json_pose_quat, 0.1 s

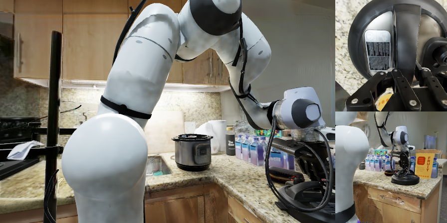R 611 -220 79, 11 -12 -99, 73 68 0, 30. Camera -77 -273 334, 61 79 3, 79 -61 -2
{"arm": {"position": [0.611, -0.220, 0.079], "rotation": [0.077, 0.399, 0.913, -0.034], "gripper": 0.030}}

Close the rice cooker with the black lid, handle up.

{"arm": {"position": [0.610, -0.217, 0.138], "rotation": [0.076, 0.399, 0.913, -0.034], "gripper": 0.000}}
